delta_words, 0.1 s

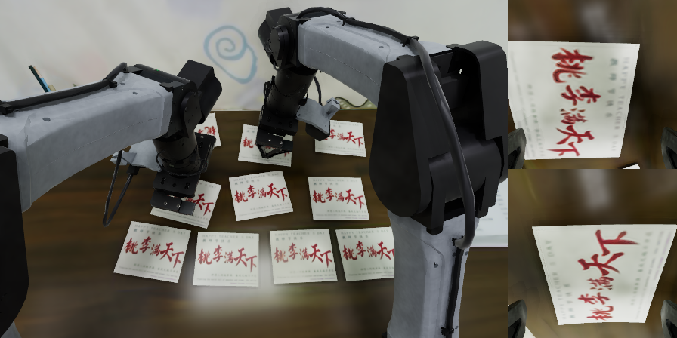R 61 518 383, -15 99 3, -13 1 -99, 98. L -86 521 262, 2 100 4, 20 -4 98, 98. Camera 554, 5 87 50, 100 -5 0

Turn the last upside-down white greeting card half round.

R right 29 up 42 near 15 tipaway 2 ccw 15 tipright 4 open 1 L left 1 up 24 away 37 tipaway 4 ccw 6 close 1
